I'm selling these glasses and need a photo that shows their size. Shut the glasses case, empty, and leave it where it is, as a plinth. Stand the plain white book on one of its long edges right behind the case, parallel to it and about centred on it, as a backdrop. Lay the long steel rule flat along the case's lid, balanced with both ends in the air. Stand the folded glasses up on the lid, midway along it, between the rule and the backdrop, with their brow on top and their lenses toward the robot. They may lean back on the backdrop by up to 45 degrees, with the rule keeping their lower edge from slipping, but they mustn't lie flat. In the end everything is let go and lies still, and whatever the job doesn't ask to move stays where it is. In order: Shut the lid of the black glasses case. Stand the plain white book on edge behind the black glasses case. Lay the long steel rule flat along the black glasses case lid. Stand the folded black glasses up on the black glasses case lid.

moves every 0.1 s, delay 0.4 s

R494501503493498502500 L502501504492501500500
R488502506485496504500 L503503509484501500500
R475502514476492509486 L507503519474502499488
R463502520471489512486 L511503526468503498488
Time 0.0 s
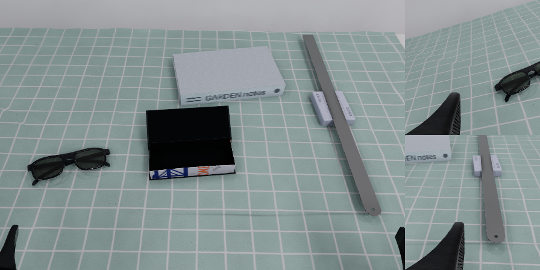C550 R580602297497528596600501503100 L430599295491524597595530501100

R451504527469489514479 L516505536465504495482
R444505532469491515485 L518507543465504494487
R440507534472495516478 L523510552467505491478
R439508535474497515484 L526511557468505487483
R437511534476500515479 L530514560472507484477
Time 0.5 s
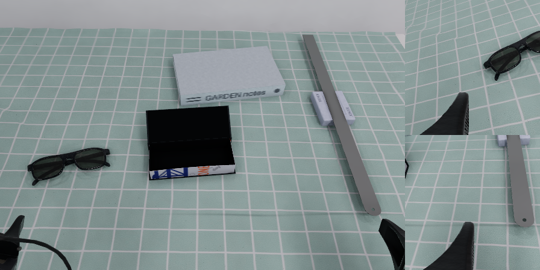C550 R572604301484552584599513511083 L432601302494553584595528490086

R436512533478502515486 L533516560476509481484
R437515532479504515481 L537519557481511478480
R437516531481505514487 L539519556484513476486
R436518530482506514482 L542520554488514473481
R436519529482507514487 L543520553491515471486
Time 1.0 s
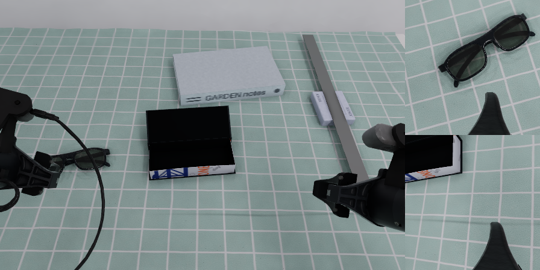C550 R547607316465574557592538507048 L442606324510586550596504473049

R437519529483508514483 L544520552496515469482
R437519529484509514488 L544519553500515467488
R447516524487508512492 L538514543503512471492
R457513518490506510500 L531508535504510476500
R474508509493503506500 L518501520504506485500
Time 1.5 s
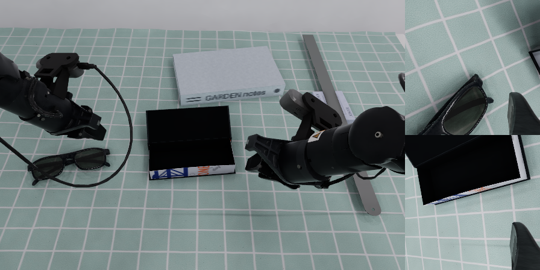C550 R522614330454579541582555487017 L457616348547584527585465460017

R487504503496501503500 L509496509503503492500
R494502499 L504494503502501496500
R496501498 L502494502
R496501498 L501495501
R497501499 L501495501
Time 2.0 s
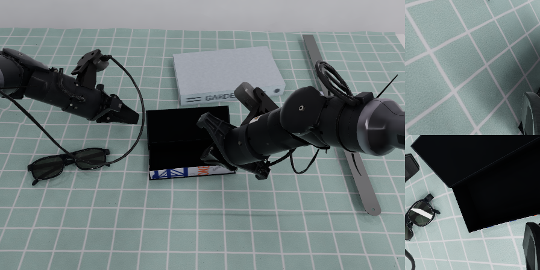C550 R504620339447577535572563471001 L470624363574565519564442450002

R497501499 L501496501
R498501499 L501498501
hold
hold
hold
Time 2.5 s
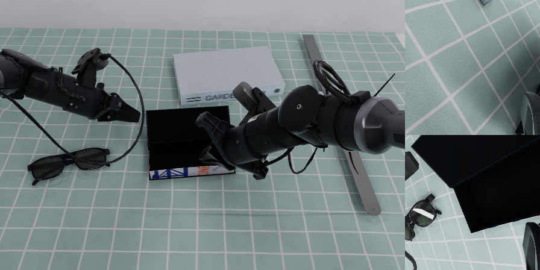C550 R504620339446577534572563470001 L470623363575563520563441449002

hold
R497507501 L504504501
R494515503 L508507502
R493523504 L513512503
R494526506 L517515504499500500500
R497520506 L519513505
R499514505 L518509505
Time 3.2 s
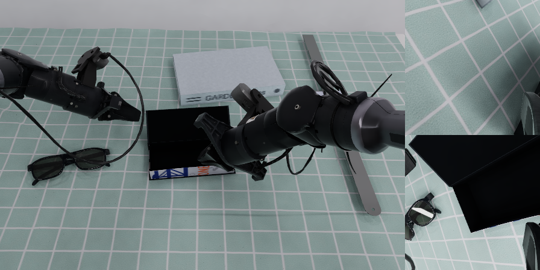C550 R503622339446578533572563470001 L471623364576562520562440449002

R501508503 L513492497
R503506502 L508477488500498502500
R503506501 L507471475499498503500
R504506500 L507473466499499505500
R505499499 L507486460498500508500
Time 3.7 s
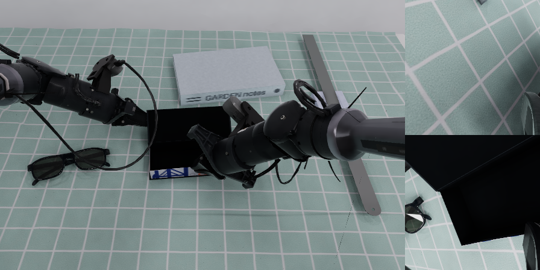C550 R500629340445577533571564470001 L476627364577562518561439449002

R505492499 L507495456497500510500
R519478495 L506511462497499512500
R533465491 L504523469497499512500
R553464497500499499517 L501530480498499509500
R566470504500500499517 L499532488499499506500
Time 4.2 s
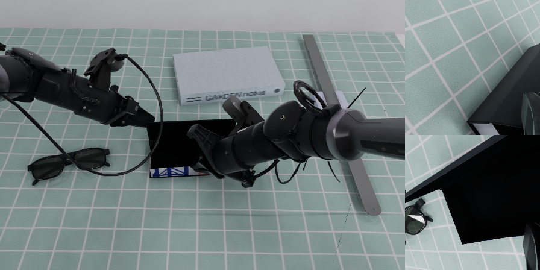C550 R500629340445577533571564470001 L479617354573565518564442450002

R558481506500500499516 L498526494500499504500
R543488504501499499508 L500523496500499503500
R523493500 L500516497
R512495498 L500510497
R506496497 L500508497
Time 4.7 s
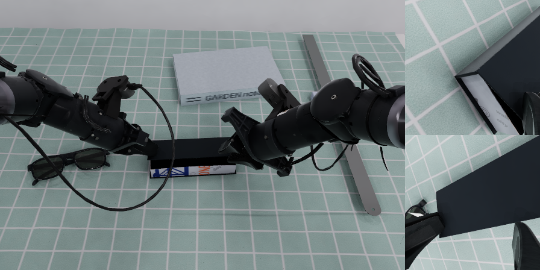C550 R516618340446577533571563469019 L480625343566573516570447452002

R504496497 L499508497
R504496498 L499508497
R504496498 L499508497
R503496499 L500508496
R502498499 L500507496
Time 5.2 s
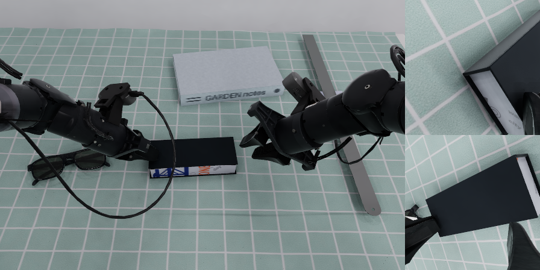C550 R524617341446578533572563470025 L480627343566573517570448452002

L500507496
L500507496
L500507495
L500507496
R508499514500500500509 L495494499498493501510
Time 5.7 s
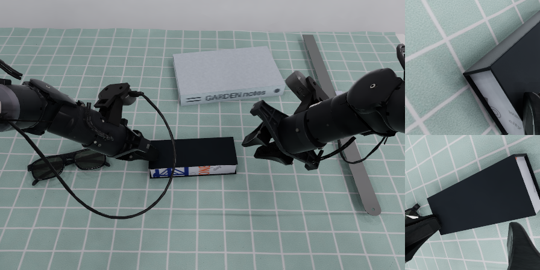C550 R524616341446577534572563470025 L480627343566573517571448452002

R516498527500500499509 L490480502497486501510
R526497547500500499519 L491472521495477498528
R533498559500499499516 L495466540495473496523
R536500565500499499522 L504472557493472494530
R535502566500499499515 L510480566492472492520
R529504567507495498522 L516489567491473490528
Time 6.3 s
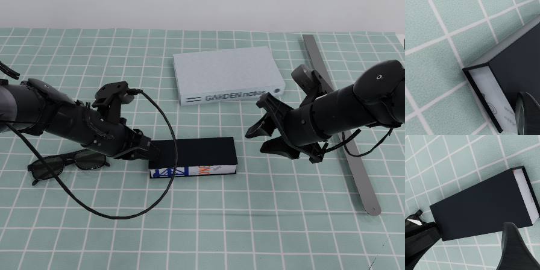C550 R528614346446577534571563470037 L480625344564574520575447460016

R525507568515492497516 L517492567492473489520
R519509571522489496522 L517491568493472488528
R516510574526487496516 L517490569494472486520
R511508563523489497515 L514490558496476487519
R508506550519492498508 L510491546497481489511
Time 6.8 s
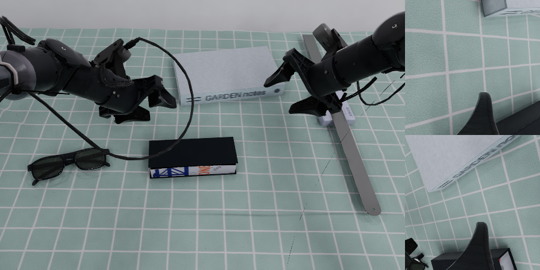C550 R542614373446576536573564475073 L483618367560572535578437497066

R503504529511495500500 L505491527499489494505
R500502514505498500500 L501491514501494497500
R498501505 L499492507502498499500
R498501503 L499491505503499500500
R498501503 L499491505
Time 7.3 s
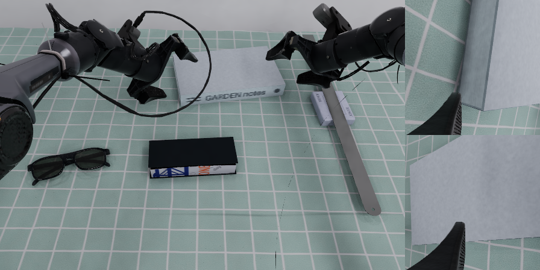C550 R548617398443566549578563505099 L490618390557567548563427527098

R498501503 L499491505
R498501502 L500492504
R498502501 L500494503
R498501500 L500496501
L500497500
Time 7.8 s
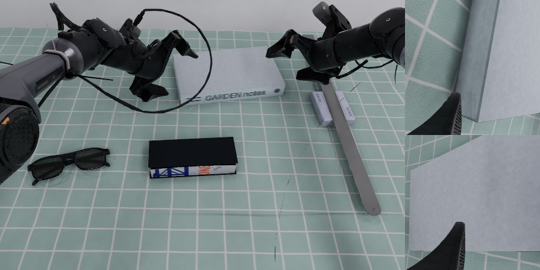C550 R548617400442565550577563508099 L490618392557566549561426529098

hold
hold
hold
hold
hold
hold
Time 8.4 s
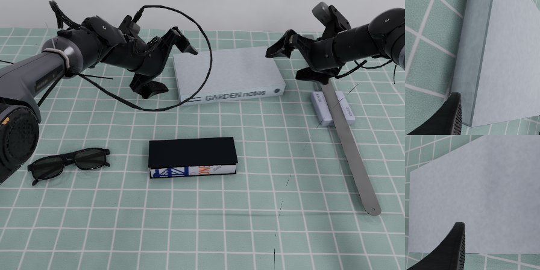C550 R548618401442565550577563508099 L490617393556565551561426528098

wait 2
R499508504 L501510503
R497517507 L503518506
R494522509 L507524509
R491523509 L511527510
R488514506 L514519508
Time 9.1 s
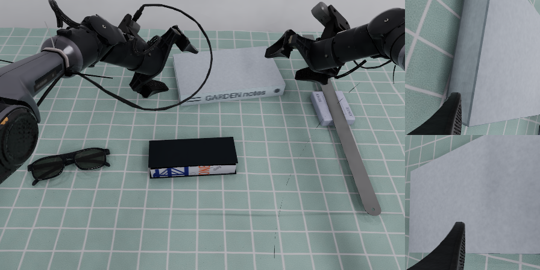C550 R548618401442565550577563508099 L490616393556565551561425528098

R487505503 L515510505
R486500501 L516503504
R487498501 L515502504
R490499500 L512503504
R491499499 L510504503
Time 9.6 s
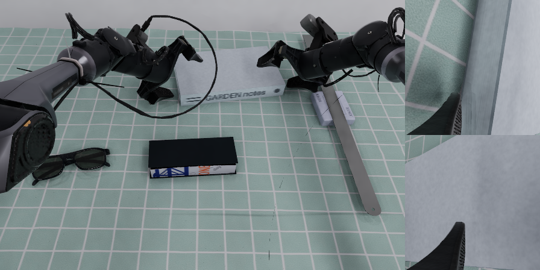C550 R544626403442565549577563508099 L493624395556565551561426528098

R493499498 L509504501
R493499497 L509505499
R492499496 L508505498
R492499496 L508505498
R493499496 L509505498
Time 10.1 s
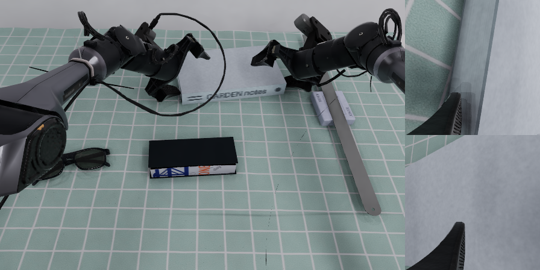C550 R542626404443564551578563507099 L497623397555565552561426528099

R493499496 L508505498
R494499497 L508504497
R494499497 L507504497
R494499497 L507504497
R495499497 L507504497
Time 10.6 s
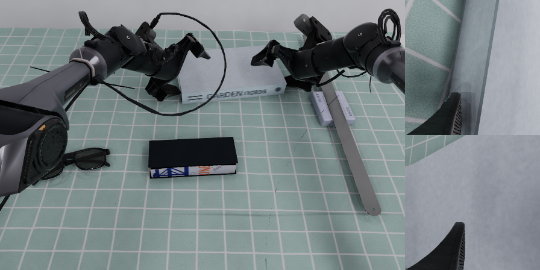C550 R542626404444564552578562507099 L497623398555565552561426527099

R494493496 L506498496
R493487495 L505492494
R490473491500500501500 L502477490499502499500
R487458487 L500462487499503499500
R484450483501501502500 L496450481499504499500
R481447480501502502500 L494444478499504498500
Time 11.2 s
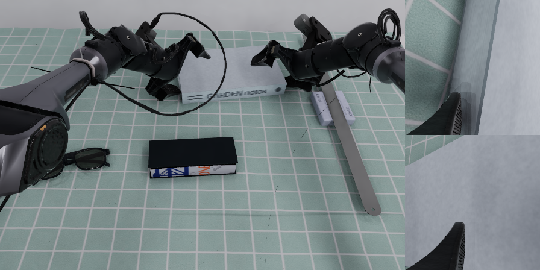C550 R542626404444565552578562507100 L497623398555565552561426527099

R479452476 L491446473499504498500
R477456474500502502500 L489450470498504498500
R475460471500502502500 L487455465498504498500
R473462470501503502500 L485458462498505498500
R471464467501503502500 L483463458499505498500
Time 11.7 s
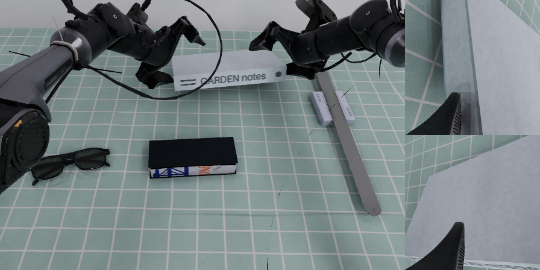C550 R538610398445565553579562505100 L493610394555566551563427526099

R470466466502504502500 L482465456499505498500
R471469468499507504500 L482470459496502495500
R474473472496509506500 L483473464493499492500
R484479488489515511500 L488481476486492487500
R494485501482520515500 L493488486480487484500
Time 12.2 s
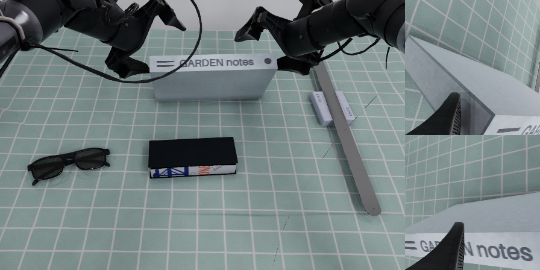C550 R528597383446566552579562503100 L483596383556567549565428525099

R501490510478523517500 L497493491477484482500
R503493513477524518500 L497495494476482481500
R505498514477525517500 L497497495476482482500
R505500514477525516500 L497498495476483482500
R504499513483520513500 L500497494481487485500
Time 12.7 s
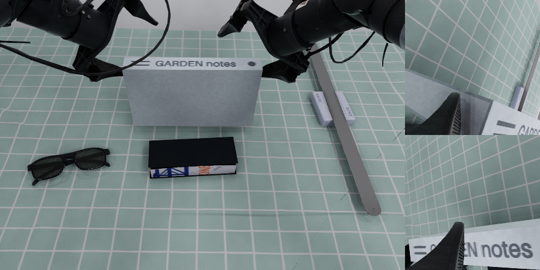C550 R520590374448570550572567481100 L473590375556568547554427541100

R503498511488515510500 L503496493486491488500
R502496511495510507500 L506493493491495492500
R502495511498507505500 L508492493495498494500
R501495511501505504500 L509491493497500495500
R500495511501504504500 L510492493497501495500
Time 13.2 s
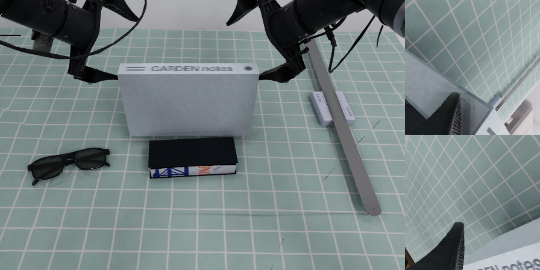C550 R522590375450576542549565442100 L467592376557570542528435571100

R500495511502504504500 L510492493497501495500
R500495511502504504500 L510492493497501495500
R500495511502504504500 L510492493498501495500
R500495511502504504500 L510492493498501495500
R500496507504502503500 L511492489499502496500
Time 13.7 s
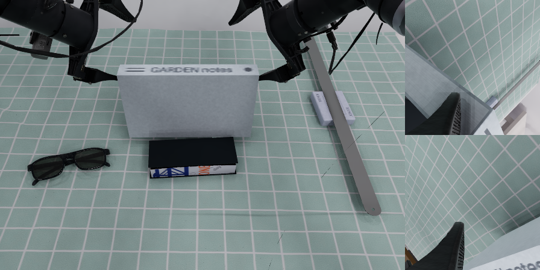C550 R522591375450577540546563437100 L467592376557571542524437574100

R500498504506501503500 L512493485501503497500
R500499500509498501500 L513493480503504498500
R499496498513496501500 L513491477506505499500
R498494499513497501500 L513491478508505499500
R498495501512498502500 L513492478508505500500
R498496505508501503500 L511496484506504499500
R498497508506502503500 L510498489503502497500
R498498509504503504500 L509500493501501496500
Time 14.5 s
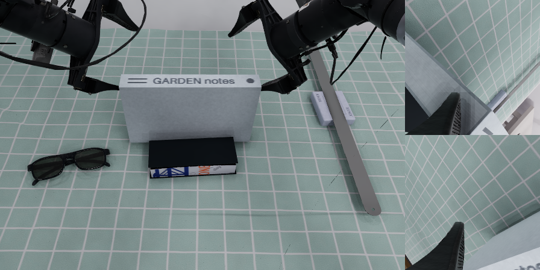C550 R522594372450576541551565443100 L469593370558570541528436571100

R498500508503503504500 L509502494500501496500
R499502507502503504500 L509501494499501496500
R499503506501502503500 L509501494499501496500
R499503504500502503500 L509500493498500496500
R499503504499502503500 L509500492497501496500
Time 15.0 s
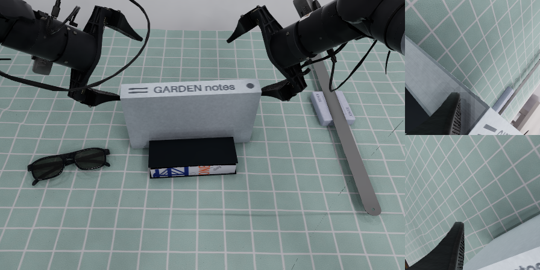C550 R522595371449573545553568450100 L469595367558569544532431565100

R499503504499503503500 L509500492497501496500
R499503504499503503500 L509500492497501496500
R499503504499503503500 L509500492497501496500
R499503504499503503500 L509500492497501496500
R499503504499503503500 L509500492497501496500
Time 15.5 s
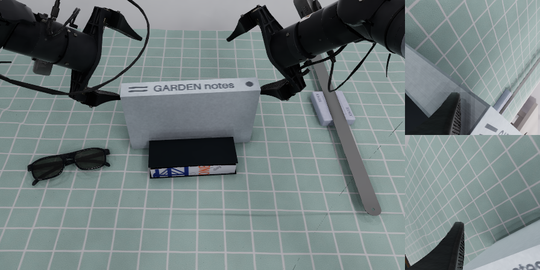C550 R522595372448571547553570452100 L469595367557568546532430564100

R499503504499503503500 L509500492497501496500
R503502502499501501500 L506500494498501497500
R506500501500500500500 L502500496498501498500
R519500499501500498500 L495500497499500499500
R533500500502500496500 L488499498500500500500
R555504492506498487500 L478499495503505506500
R575509487510497477500 L469500491506510512500
R583520482512494470489 L462501485512520522500
R583528479512491466489 L460501481516528529500
R579535476509488466485 L461504478517534534500
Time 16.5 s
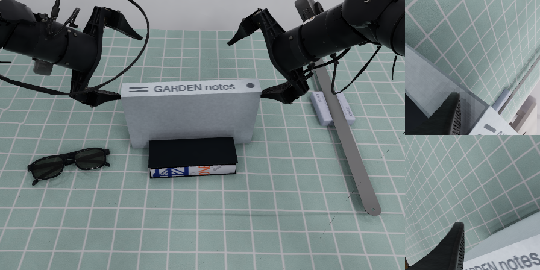C550 R524595368448573545556569454100 L469595367558568546532430563100

R577537474507486466490 L463508477515536535500
R576537474505484467486 L465513478512538534489
R575536473504482467490 L467518478510540533489
R574536472501481469485 L470521479507542532484
R573536471499480470489 L472523480505543531488
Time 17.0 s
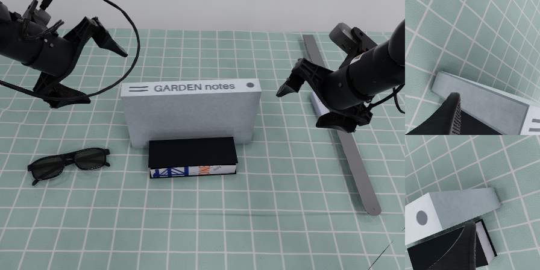C550 R548606352469585544584545471082 L459597362550577540570437533100

R554523484500487479495 L475526481502544529484
R536510497502493488500 L477528481499545527489
R522500507504499494500 L477528481497546525485
R518498509505501497500 L476527481495546524489
R517498509504502498500 L476526481493547523485
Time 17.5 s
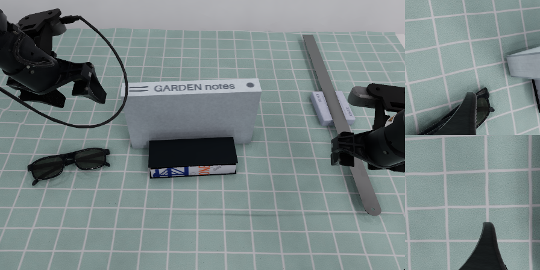C550 R571622336493593535600508498061 L450604354534590527593472476076

R516498508504502498500 L476526481492547522490
R515498508503502498500 L479521483492540517490
R515499508503502498500 L481516486492532513494
R512499507503502498500 L484510488493518508500
R508500505 L487505491495508505500
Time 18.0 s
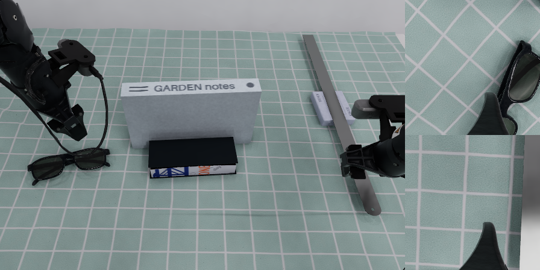C550 R574623334497594535600502504061 L444615349514599508562498422052

R504501502 L489501494497502503500
R502501500 L490500494497500502500
L490501494
L490500495
L492500495
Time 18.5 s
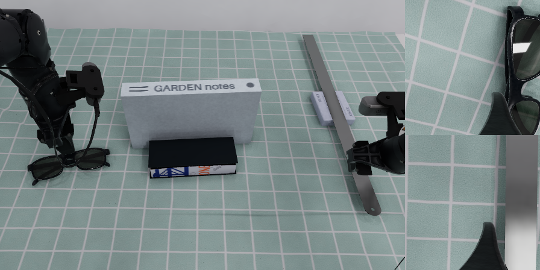C550 R578622336499592538600500502061 L442620346502600500532499405045

L493500497
L495500498
L498500498
L499500498
L500500498
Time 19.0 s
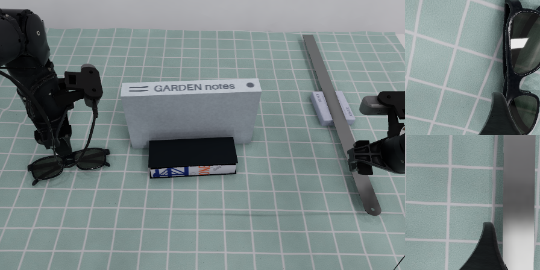C550 R578622336499592539600500502061 L440620345501600498531498405045

L500500498
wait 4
R500509504500499500494 L500510499
R500518508500499500494 L499520499
R500525512500500500494 L499529501499500500500
R499526514 L499534505
R499520512 L500528508
R498514510 L500521509503500500500
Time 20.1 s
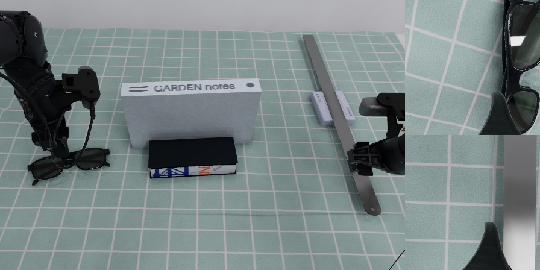C550 R578624337499593538600500502057 L439622343501600496532496405045

R498506508 L501511509504500500500
R498501506 L501506509504500500500
R497498504502499501492 L501504509504500499495
R497498504502499501492 L501503509504500499495
R498498504 L501503509504500500500
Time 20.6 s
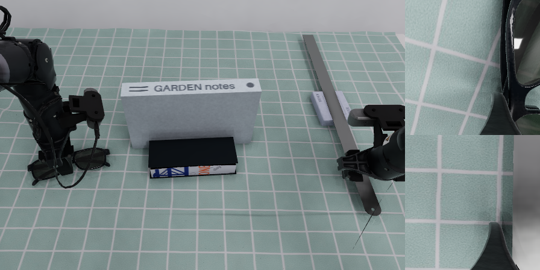C550 R579634340500593536600500502052 L439632341500600492532492406045

R498498503 L501503508503499500500
R499498502 L501502506
R499498502 L501501504
R499499501501500500470 L501500504502500500472
R500499501501500500470 L501499503501500500472
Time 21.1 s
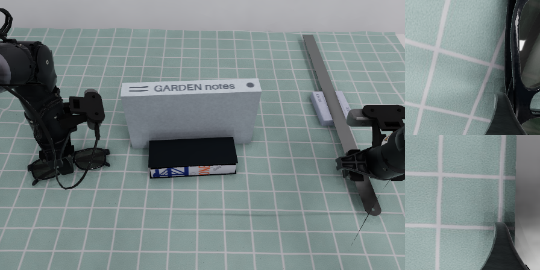C550 R578634340499593537600500502045 L439633342500600493531493405041

R500499501500500500484 L501499501501500500486
R500499501500500500487 L500499501500500500494
R500499501500500500487 L500499501500500500495
R500499501500500500487 L500499500500500500495
L500499500500500500505
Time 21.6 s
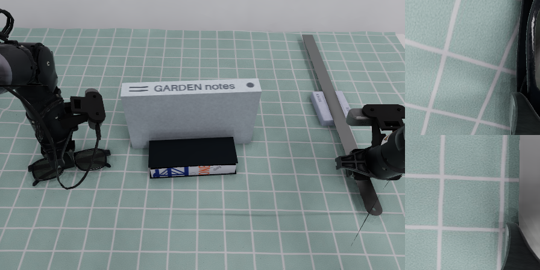C550 R578634341499593538600500502029 L439633343501600495531495405019

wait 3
R500489500501498500490 L500494500
R500479499503496500490 L500489499
R498455499506492500490 L501479493500499501500
R497435501509489500490 L501470486500499503500
R488430506511482499490 L501469472502496512500
R480434509511477497490 L501474460505495521500
R471444513510472495490 L506480454508497525500
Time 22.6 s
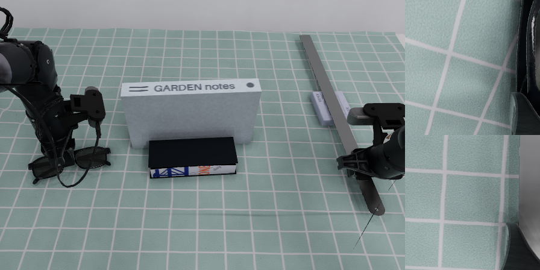C550 R578631340498593537600500505029 L439632344501600495532495405018

R464450515510470494490 L510482458513500525500
R459453517510468494490 L518485471517505520500
R457453517510468494490 L523487482519508515500
R460461512510468495490 L527489491520510511500
R465471507509468495490 L530490495521511508500
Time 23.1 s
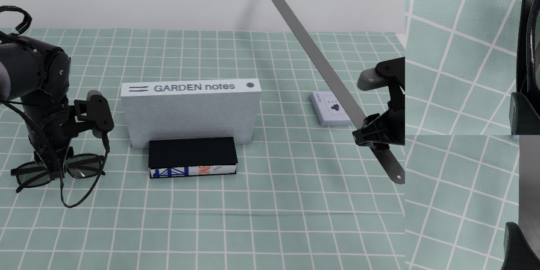C550 R572608343489588546594495533029 L441621331479598501535509407018

R473485501507468494490 L531490497522511505500
R479493498506468494490 L532490497522511503500
R483497495506468494490 L533491497522512500500
R485498494506468495490 L533490497522512498500
R487499495506468495490 L533490497521512495500
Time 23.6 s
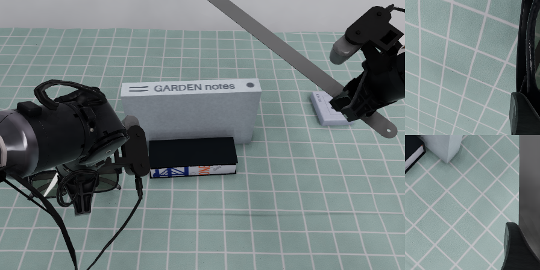C550 R557593348474584548569482570029 L453616324463588530518539410018

R488500495506469495490 L534490497520512493500
R488503495505469495490 L534490497519512490500
R488505495504470495490 L535490496518512489500
R486528498496479495490 L526492497513509491500
R484551501489488495490 L517494498508506493500
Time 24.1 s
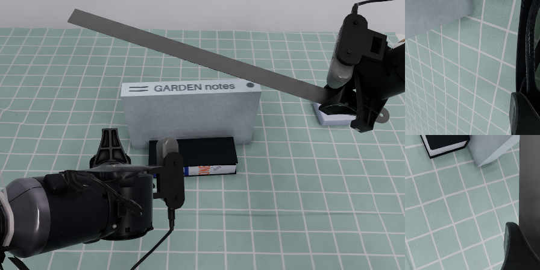C550 R550592346461584538528471592029 L468613322473575561505564423018

R483568504484494495490 L507496499504503496500
R484573506483496494490 L502497499502502498500
R488562508484498495490
R491551508485500496490
R494536506488500498490
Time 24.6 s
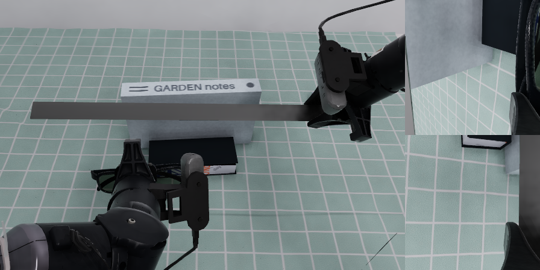C550 R546604345457588521495474597029 L479611321490565576505576436018

R496527502490500499490
R497517498493500500490
R497511497496500500490
R497505497
R498504497
